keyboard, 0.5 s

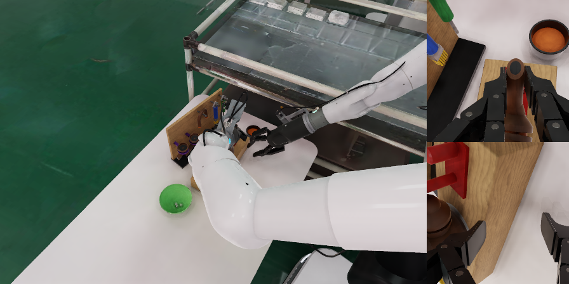R 147 873 629, -74 67 2, 66 73 -18, 50. L 78 794 668, 22 66 72, 93 8 -37, 16. Camera 928, 0 79 61, 100 0 0

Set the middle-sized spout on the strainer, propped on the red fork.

R> z2 L> d1 f2 w1 k3 j2 x4
